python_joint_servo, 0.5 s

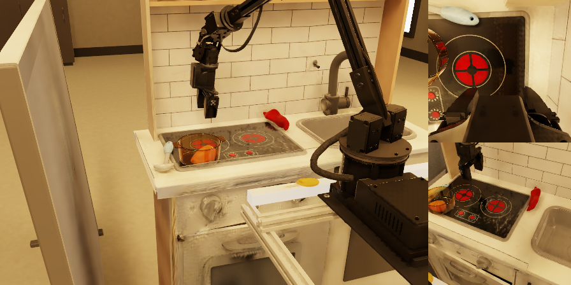R joints 21 31 -3 4 56 -71, 372 151 140, 6 6 -100, 100 -2 6, 49. Camera -479 381 442, 88 -26 -40, -28 -96 1
arm.servo_j([0.374, 0.540, -0.056, 0.078, 0.980, -1.237])
arm.gripper.move(0.049)

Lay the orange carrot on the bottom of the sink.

arm.servo_j([0.568, 0.336, 0.286, 0.052, 0.918, -1.158])
arm.gripper.move(0.012)
